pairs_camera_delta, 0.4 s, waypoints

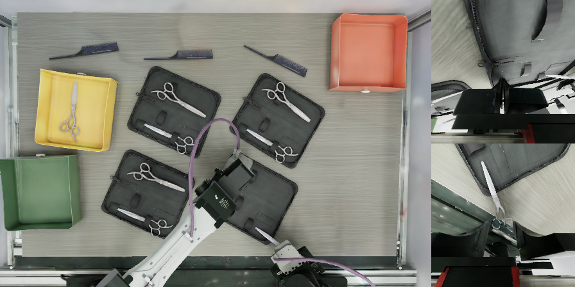R 218 323 810, -17 -38 91, 79 -60 -10, 56. L 13 159 834, 16 7 98, 86 47 -18, 0. Camera 844, 2 3 -100

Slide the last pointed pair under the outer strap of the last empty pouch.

R: position x=-18 y=-12 z=+10 rotation rx=+0.0 ry=+0.0 rz=-0.2 grip=-6 | L: position x=+1 y=+1 z=+12 rotation rx=-0.5 ry=-0.4 rz=-0.2 grip=+1
